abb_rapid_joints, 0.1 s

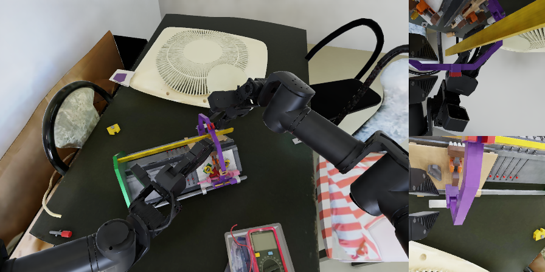R joints -68 -21 62 -64 7 19 67, 653 -20 104, 26 43 -87, 92 17 36, 26. L joints -64 60 -99 -125 154 -25 -21, 495 21 195, 66 -75 1, -1 1 100, 23. Camera 142 78 750, 57 -8 -82, -13 -99 0
T_ROB_R: MoveAbsJ [-68.3,-21.0,62.2,-63.6,6.8,18.5,66.6], vmax, fine, tool0;
T_ROB_R: g_MoveTo 25.8;
T_ROB_L: MoveAbsJ [-63.8,60.4,-98.5,-125.2,153.6,-25.0,-20.6], vmax, fine, tool0;
T_ROB_L: g_MoveTo 23.4;

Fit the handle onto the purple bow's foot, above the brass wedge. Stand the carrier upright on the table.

T_ROB_R: MoveAbsJ [-68.3,-24.1,61.6,-69.7,6.9,22.9,67.0], vmax, fine, tool0;
T_ROB_R: g_MoveTo 26.1;
T_ROB_L: MoveAbsJ [-64.7,65.0,-98.6,-128.5,153.2,-23.5,-19.6], vmax, fine, tool0;
T_ROB_L: g_MoveTo 23.9;
